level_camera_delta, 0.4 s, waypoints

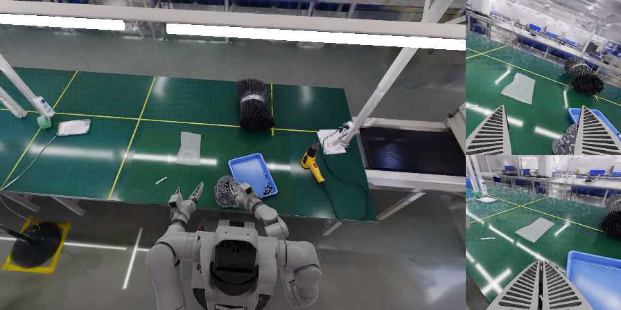R 9 1174 581, -49 47 73, 83 0 56, 2. L -204 1144 551, 8 36 93, 94 -33 4, 119. Camera 1374, 1 84 55, 100 -1 0

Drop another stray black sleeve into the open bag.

R500498501500500500521
